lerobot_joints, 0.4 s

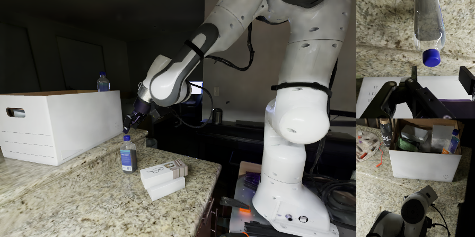R joints 4 -7 5 -147 6 175 -5, 573 79 214, 57 7 -82, -14 99 -1, 61. Camera 109 525 407, 44 -87 -24, -89 -45 -2
{"j1.pos": 3.7, "j2.pos": -7.2, "j3.pos": 5.0, "j4.pos": -147.1, "j5.pos": 6.5, "j6.pos": 175.3, "j7.pos": -4.5, "grip.pos": 69}

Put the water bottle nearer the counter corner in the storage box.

{"j1.pos": 5.1, "j2.pos": -1.1, "j3.pos": 3.8, "j4.pos": -145.2, "j5.pos": 8.1, "j6.pos": 179.5, "j7.pos": -6.1, "grip.pos": 69}
